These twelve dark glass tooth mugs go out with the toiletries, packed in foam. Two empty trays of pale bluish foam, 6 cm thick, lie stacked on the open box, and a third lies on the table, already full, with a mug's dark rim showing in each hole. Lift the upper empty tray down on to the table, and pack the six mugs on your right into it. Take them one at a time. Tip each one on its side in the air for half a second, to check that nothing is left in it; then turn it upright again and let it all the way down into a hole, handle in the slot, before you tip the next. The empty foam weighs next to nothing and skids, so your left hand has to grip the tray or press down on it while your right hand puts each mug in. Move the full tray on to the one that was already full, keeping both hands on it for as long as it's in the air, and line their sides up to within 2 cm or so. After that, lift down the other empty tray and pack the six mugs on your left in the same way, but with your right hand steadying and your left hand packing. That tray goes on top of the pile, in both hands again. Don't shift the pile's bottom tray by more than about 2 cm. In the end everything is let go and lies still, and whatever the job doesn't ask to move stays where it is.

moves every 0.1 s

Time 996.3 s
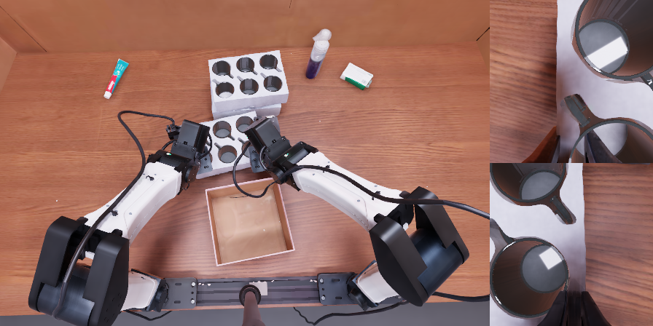C571 R511681324490586550597498522008 L462689319492592538597498525016

R496476503506500504537 L495509490496502504490
R496476504507500503537 L496508491496503504490
R495475505507500504518 L496507493497504504490
R493475507507500504500 L497506494497504504490
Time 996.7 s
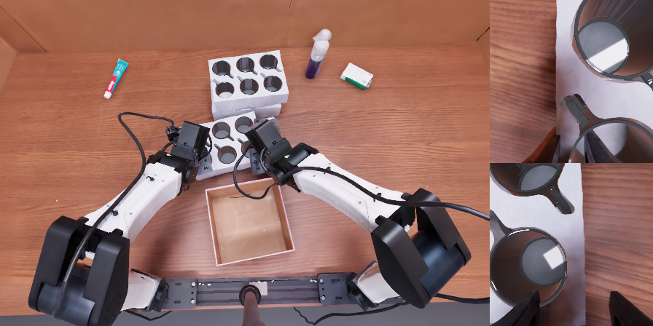C571 R511681322489586549597499523044 L462690319492593537597498526015

R495475509508501504500 L497506494497504504490
R497477509507501503500 L497505494497504504490
R499483508506501502500 L497505494497503504490
R500490507504501500500 L496505495498502503490
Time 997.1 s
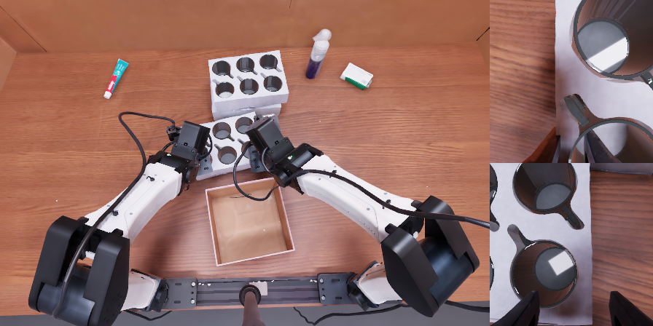C571 R510676323486584552597501524044 L462690319492593537597499524015

R501494506503502499500 L496505495498502503490
R501496505 L497505495498502502490
R500496504 L496505495498501502490
R499496503 L496505495498500502504
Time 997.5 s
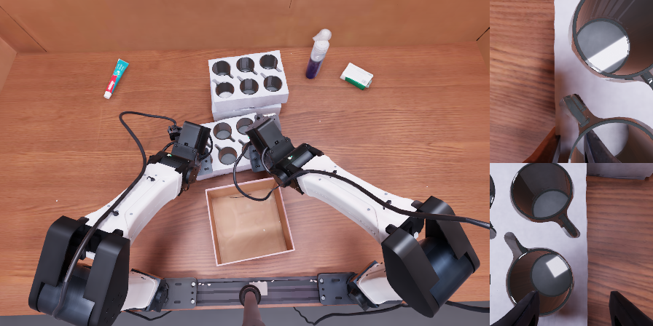C571 R510676324488583554597499523044 L462690319492592537598500522015

R498496503 L496505495
R498498502 L496505495498499501490
L496505495
L496505495498499501504
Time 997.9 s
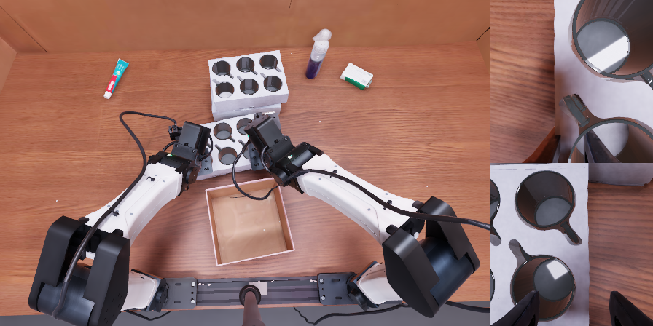C571 R510675325488582555597500523044 L462690319491592537598500522015

L496505495
L496505495498499501490
L496505495
R500511504500500499500 L496505495498498501504
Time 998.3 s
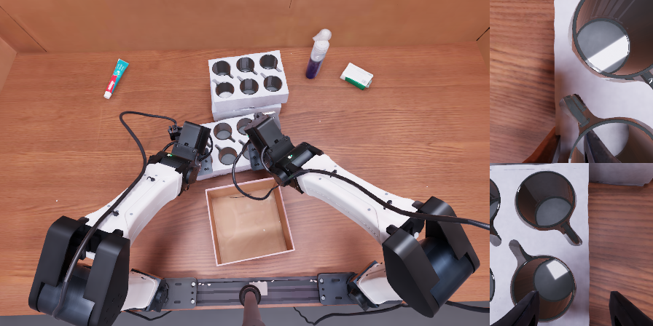C571 R510674325487582555597500523044 L462690319491592537598500521015

R501521508500501497500 L496505495
R501527509498501496500 L496505495498498501490
R504533506495501494500 L496505496
R503529507495501495500 L496505496498498501504
